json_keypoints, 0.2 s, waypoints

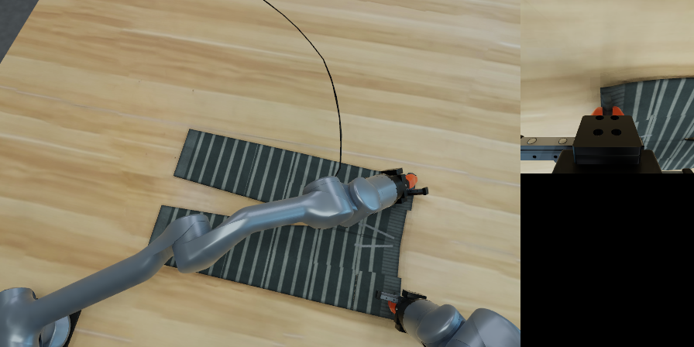R 180 -243 37, 30 6 -95, 3 100 7, 12. L 444 -249 33, 55 -55 -63, 2 76 -65, 12. Camera 28 -7 918, 38 8 -92, 20 -98 0
{"right": {"points": [144.7, -250.7, 151.6, 179.8, -259.3, 36.1, 180.8, -227.6, 38.4]}, "left": {"points": [378.1, -183.1, 108.5, 444.4, -237.3, 23.0, 443.8, -261.5, 43.7]}}

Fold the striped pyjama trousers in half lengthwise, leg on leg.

{"right": {"points": [143.5, -252.3, 146.6, 178.7, -256.0, 31.5, 179.3, -236.0, 32.7]}, "left": {"points": [377.4, -186.3, 104.4, 443.5, -244.8, 22.5, 443.1, -260.0, 35.5]}}
